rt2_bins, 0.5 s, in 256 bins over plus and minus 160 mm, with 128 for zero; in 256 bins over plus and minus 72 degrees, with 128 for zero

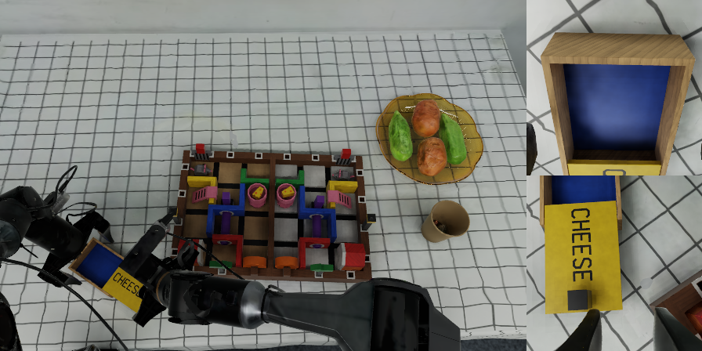R 145 170 114, 28 41 -87, 81 -59 -1, 27. L 203 315 57, -13 -20 -97, 84 -55 0, 89. Camera 0 -2 866, 42 -3 -91, -4 -100 2

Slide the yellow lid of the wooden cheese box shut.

0 118 133 109 128 127 130 186 128 128 128 128 128 128 31
